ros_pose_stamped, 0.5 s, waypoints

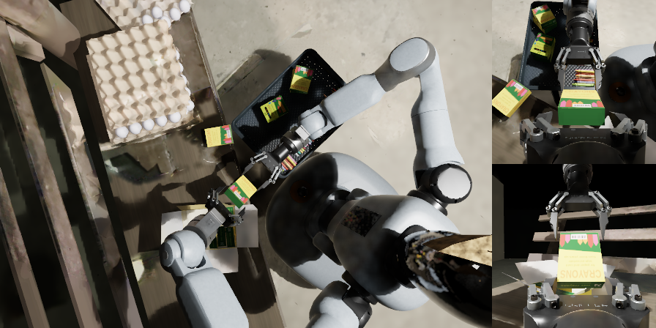R 391 111 154, 13 99 6, 99 -13 0, 66. L 399 173 217, -6 -53 -85, -99 12 0, 86. Camera 404 111 1242, 3 -4 -100, -78 -63 0
right_pose: {position: {x: 0.3905, y: 0.1113, z: 0.1537}, orientation: {x: -0.515, y: -0.453, z: -0.546, w: 0.481}}
right_gripper: {position: 0.0665}
left_pose: {position: {x: 0.3989, y: 0.1732, z: 0.2168}, orientation: {x: 0.637, y: -0.719, z: 0.185, w: 0.207}}
left_gripper: {position: 0.0856}

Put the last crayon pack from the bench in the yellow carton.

right_pose: {position: {x: 0.3903, y: 0.1112, z: 0.1538}, orientation: {x: -0.515, y: -0.454, z: -0.546, w: 0.481}}
right_gripper: {position: 0.0503}
left_pose: {position: {x: 0.3970, y: 0.1698, z: 0.2130}, orientation: {x: 0.635, y: -0.721, z: 0.184, w: 0.207}}
left_gripper: {position: 0.0863}
